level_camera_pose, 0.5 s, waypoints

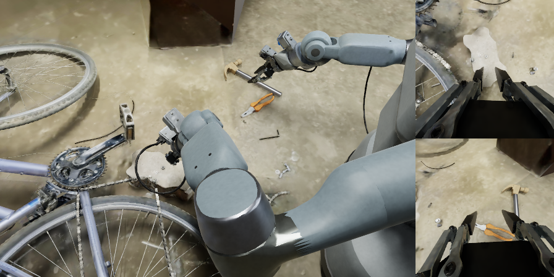R 176 886 899, -57 76 31, 50 2 87, 59. L -111 850 504, -32 90 28, 66 0 75, 25. Camera 1052, 0 83 56, 100 0 0
R544721475443576531550502587059 L472712376468590528566500575025

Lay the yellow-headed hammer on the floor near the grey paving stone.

R545730490455584532558500581050 L475710375468589531569500572026
